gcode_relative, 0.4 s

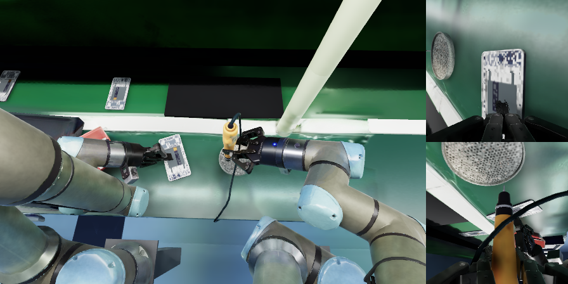R 333 -31 191, 30 81 -50, -94 34 0, 31. L 346 173 61, 24 -66 -72, -25 67 -70, 1. Camera 77 2 783, 41 2 -91, 3 -100 -1

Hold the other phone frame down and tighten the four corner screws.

T1 G91 G1 X0.0 Y0.0 Z0.0 A0.0 B0.0 C0.0 S0.0
T2 G91 G1 X3.8 Y-13.3 Z8.6 A15.0 B4.9 C0.7 S64.1
